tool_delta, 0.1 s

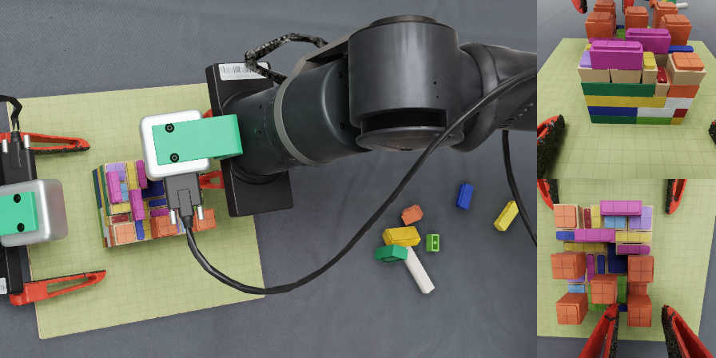R 216 634 101, -21 98 -3, -18 -1 98, 30. L 130 695 60, 93 34 15, 16 0 -99, 98. Camera 704, 39 91 12, 92 -39 0

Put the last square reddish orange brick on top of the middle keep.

R499502486500499499501 L493502500501499500500
